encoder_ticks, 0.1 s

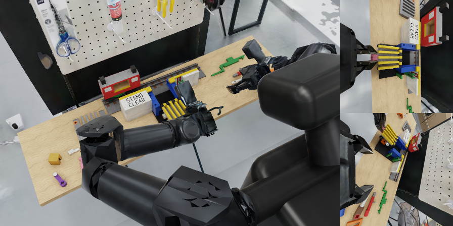R joints -5 -32 6 -129 -40 77 -2, 457 -199 239, 63 32 -71, 46 -89 0, 91. L joints -66 31 -106 -109 119 -7 73, 415 29 167, 51 1 -86, 1 -100 0, 20. Camera -75 335 1080, 50 -26 -83, -45 -89 0
1992,1687,2115,581,1595,2929,2028,91,1298,2395,847,804,3398,1968,2881,20

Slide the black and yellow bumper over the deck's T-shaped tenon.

1992,1687,2114,582,1595,2929,2028,92,1302,2389,835,812,3359,1953,2878,0
